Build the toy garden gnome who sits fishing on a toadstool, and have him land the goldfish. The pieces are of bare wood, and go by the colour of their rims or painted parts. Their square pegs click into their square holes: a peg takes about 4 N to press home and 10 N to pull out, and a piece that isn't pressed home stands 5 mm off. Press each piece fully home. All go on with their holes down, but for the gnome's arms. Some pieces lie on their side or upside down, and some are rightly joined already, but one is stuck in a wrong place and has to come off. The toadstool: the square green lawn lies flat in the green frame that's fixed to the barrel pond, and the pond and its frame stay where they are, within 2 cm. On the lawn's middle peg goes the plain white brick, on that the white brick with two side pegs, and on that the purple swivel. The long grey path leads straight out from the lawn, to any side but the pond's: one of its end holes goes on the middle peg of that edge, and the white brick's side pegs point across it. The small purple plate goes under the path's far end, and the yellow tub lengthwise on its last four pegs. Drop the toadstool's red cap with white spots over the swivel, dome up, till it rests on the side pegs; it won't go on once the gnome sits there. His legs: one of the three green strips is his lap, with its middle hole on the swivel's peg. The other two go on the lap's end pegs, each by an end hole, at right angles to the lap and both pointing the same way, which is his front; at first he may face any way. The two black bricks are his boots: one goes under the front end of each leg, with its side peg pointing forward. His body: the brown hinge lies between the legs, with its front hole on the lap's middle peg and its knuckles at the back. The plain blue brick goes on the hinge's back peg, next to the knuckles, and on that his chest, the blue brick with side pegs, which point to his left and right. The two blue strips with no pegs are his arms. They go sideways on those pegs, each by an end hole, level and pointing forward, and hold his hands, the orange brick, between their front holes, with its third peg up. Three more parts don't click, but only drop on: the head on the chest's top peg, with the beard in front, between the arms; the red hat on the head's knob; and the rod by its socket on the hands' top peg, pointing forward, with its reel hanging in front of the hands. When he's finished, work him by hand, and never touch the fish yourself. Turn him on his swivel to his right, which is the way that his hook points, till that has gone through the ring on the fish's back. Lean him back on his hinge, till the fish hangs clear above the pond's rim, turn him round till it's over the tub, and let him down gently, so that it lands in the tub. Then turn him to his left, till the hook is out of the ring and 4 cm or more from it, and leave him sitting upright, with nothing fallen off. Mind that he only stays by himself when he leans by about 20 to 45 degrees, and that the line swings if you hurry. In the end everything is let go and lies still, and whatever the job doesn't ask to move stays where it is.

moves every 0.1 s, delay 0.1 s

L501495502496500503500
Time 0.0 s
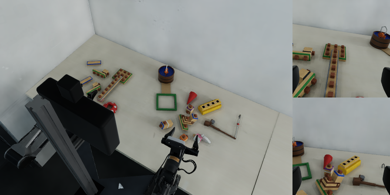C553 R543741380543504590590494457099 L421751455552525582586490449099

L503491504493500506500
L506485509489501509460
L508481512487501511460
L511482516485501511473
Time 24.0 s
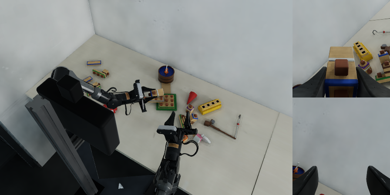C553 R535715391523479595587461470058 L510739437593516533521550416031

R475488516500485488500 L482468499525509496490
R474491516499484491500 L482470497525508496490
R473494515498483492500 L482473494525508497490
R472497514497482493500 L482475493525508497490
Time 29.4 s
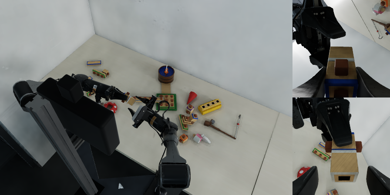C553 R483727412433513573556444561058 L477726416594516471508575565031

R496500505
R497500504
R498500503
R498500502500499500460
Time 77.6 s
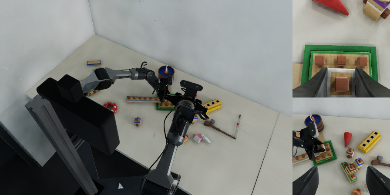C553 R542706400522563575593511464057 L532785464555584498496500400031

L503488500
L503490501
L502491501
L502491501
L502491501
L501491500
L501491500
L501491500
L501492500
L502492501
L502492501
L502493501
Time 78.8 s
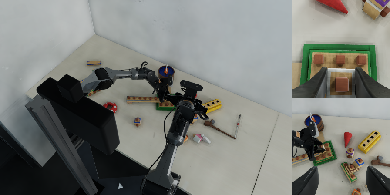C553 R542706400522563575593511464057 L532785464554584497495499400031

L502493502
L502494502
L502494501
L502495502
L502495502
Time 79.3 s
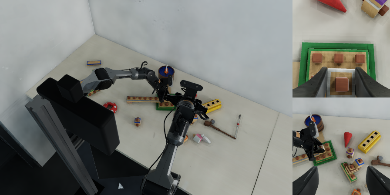C553 R542706400522563575593511464057 L531785464553585496495499400031

L502495502
L502495502
L502496502
L502496502
L502496502
L502497502
L501498501
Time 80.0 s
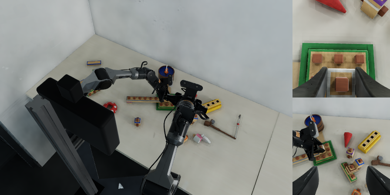C553 R542706400522563575593511464057 L531784464553585496495499400031

hold
hold
hold
hold
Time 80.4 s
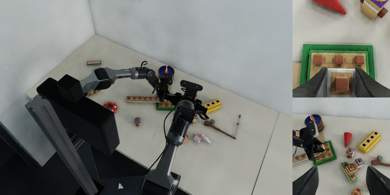C553 R542706400522563575593511464057 L532784464554584496495499400031

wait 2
L499501500
L499502500
L498504500
L498506499
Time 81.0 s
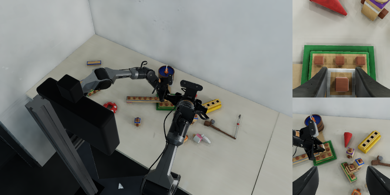C553 R542706400522563575593511464057 L532784464554584497495500400031

L499507499
L499505501
L498504503
L498505502
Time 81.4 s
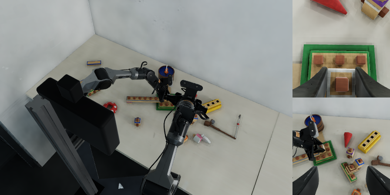C553 R542706400522563575593511464057 L532784464554584497494500400031

L498505501
L500505497
L501506494
L501505494
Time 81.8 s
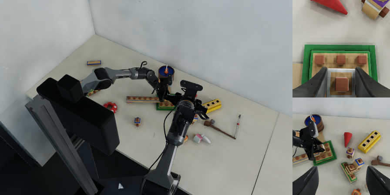C553 R542706400522563575593511464057 L532784464555584497494500400031

L500506495
L500506495
L499507498
L498507501
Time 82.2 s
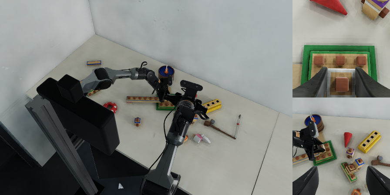C553 R542706400522563575593511464057 L532784464555584497494501400031

L498507501
L498508500
L498508499
L498507499
L498507499
L499507499
L499506499
L499505499
L499505499
L499505499
L499504499
L499504499
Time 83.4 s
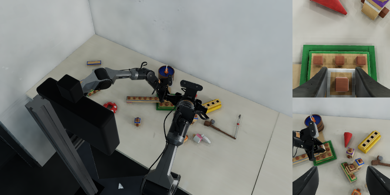C553 R542706400522563575593511464057 L532785464555584497494500400031

L499504500
L499504500
L499503500
L499503499
L499503499
L499503500
L499503500
L499503500
L499502499
L499502499
L499502499
L499502500
L499502500
L499502500
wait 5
L500496500
L500491500
L501490499
L502488499
L502488499
L502489500
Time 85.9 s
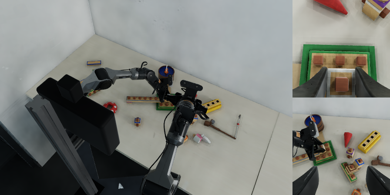C553 R542706400522563575593511464057 L532785464554584497495499400031

L501490501
L500492501
L500492501
L500491501
L500491500
L500491500
L500491500
L500491500
L500492500
L500493500
L500493500
L500493500
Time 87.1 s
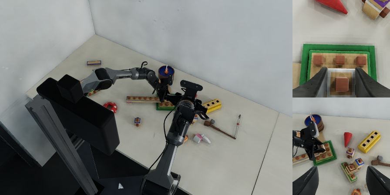C553 R542706400522563575593511464057 L532785464554584497495499400031

L501494501
L502494501
L502494501
L502494501
L503495501
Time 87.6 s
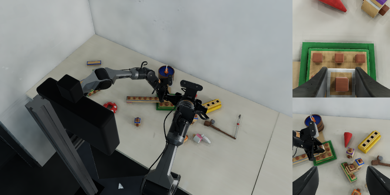C553 R542706400522563575593511464057 L531785464553585496495499400031

L502496501
L502497501
L502497501
L502498501
L502498501
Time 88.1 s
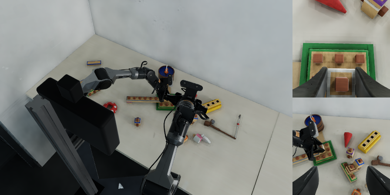C553 R542706400522563575593511464057 L531784464553585496495499400031

L502498501
L502498501
L502498501
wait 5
L499502499
L499503499
L499503499
L499504500
L498506499
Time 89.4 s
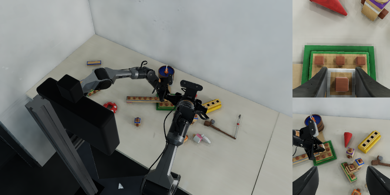C553 R542706400522563575593511464057 L532783464554584497495500400031

L498508499
L499508497
L500507495
L500507495
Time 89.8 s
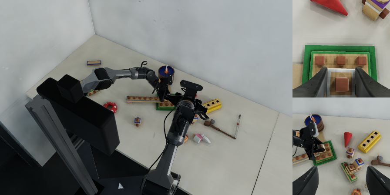C553 R542706400522563575593511464057 L532784464554584497495500400031

L499507495
L498508498
L496508501
L496507503
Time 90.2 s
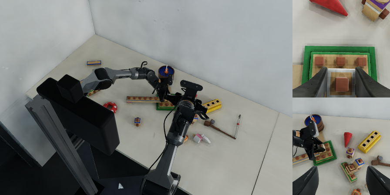C553 R542706400522563575593511464057 L532784464555584497495501400031

L496508502
L497508500
L498509497
L499509494
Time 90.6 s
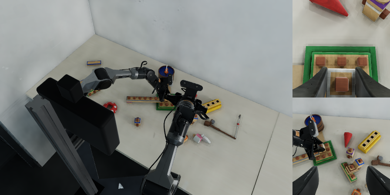C553 R542706400522563575593511464057 L532784465555584497494501400031

L499510495
L498511497
L498510496
L498510496
L498509496
L498509496
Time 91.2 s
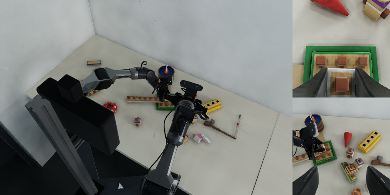C553 R542706400522563575593511464057 L532784465555584498494501400031

L498508496
L499506497
L498506497
L498505497
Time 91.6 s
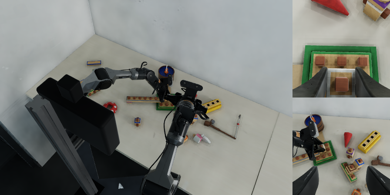C553 R542706400522563575593511464057 L532785464555583498495500400031

L498505498
L498505498
L498505498
L498504498
L498504498
L498504498
L498504498
L499503498
L499503498
L499503498
L499503499
L499503499
L499502499
L499502499
L499502499
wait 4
L500496500
L500491500
L501490500
L502488500
L503488501
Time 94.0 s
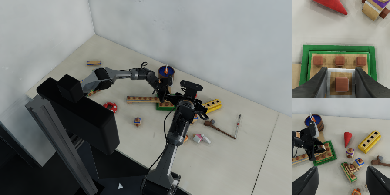C553 R542706400522563575593511464057 L532785464554584497495500400031

L504488503
L503490505
L502491505
L502491505
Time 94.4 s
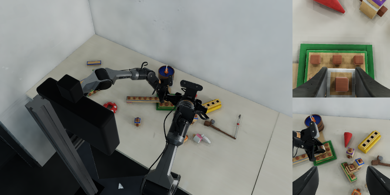C553 R542706400522563575593511464057 L532785463553585496494499400031

L502491505
L502491505
L502491505
L502492504
L502492504
L502493504
L501493504
L501494503
L502494502
L502494501
L502494501
L502495501
L502495501
L502495502
L502496502
L502496501
L502496501
L501497501
L501497501
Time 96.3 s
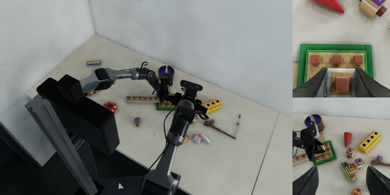C553 R542706400522563575593511464057 L532784463553585496494499400031

L501498501
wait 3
L500499502
L499499504
L499500504
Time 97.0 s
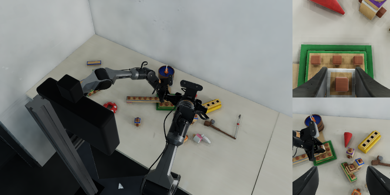C553 R542706400522563575593511464057 L532784463553585496494499400031

L499501503
L499502501
L500503500
L500505499
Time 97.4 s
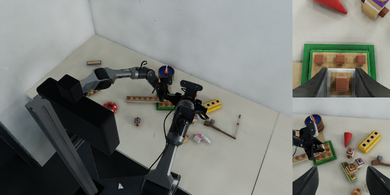C553 R542706400522563575593511464057 L531784464554584496494499400031

L499506500
L499507501
L497507502
L497508502
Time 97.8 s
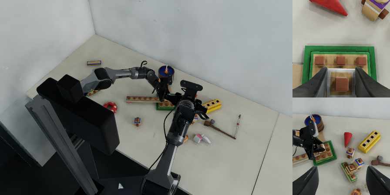C553 R542706400522563575593511464057 L532783464555584497494500400031

L497508501
L498508497
L500508493
L500508492
